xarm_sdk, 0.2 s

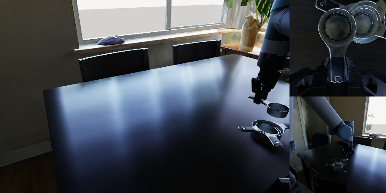R 459 -132 107, 1 1 -100, -7 100 0, 24. Camera 121 490 414, 79 -42 -45, -47 -88 -2
arm.set_servo_cartesian([459.1, -131.7, 106.8, 179.8, 0.9, -176.3])
arm.set_gripper_position(238)

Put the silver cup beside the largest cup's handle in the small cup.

arm.set_servo_cartesian([456.2, -129.3, 108.7, 179.8, 1.2, -176.7])
arm.set_gripper_position(1)
